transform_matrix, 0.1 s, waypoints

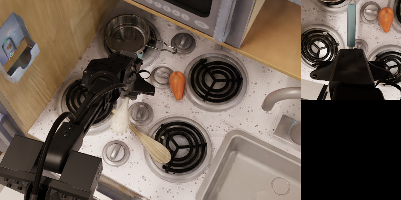R 311 67 83, 18 5 -98, 27 -96 0, 9. Camera -1 -144 878, 36 19 -91, 47 -88 0
matrix: 0.947 0.267 0.178 0.311 0.262 -0.964 0.049 0.067 0.185 0.000 -0.983 0.083; gripper: 0.009

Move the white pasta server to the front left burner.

matrix: 0.939 0.295 0.178 0.294 0.289 -0.956 0.056 0.121 0.187 -0.001 -0.982 0.076; gripper: 0.000
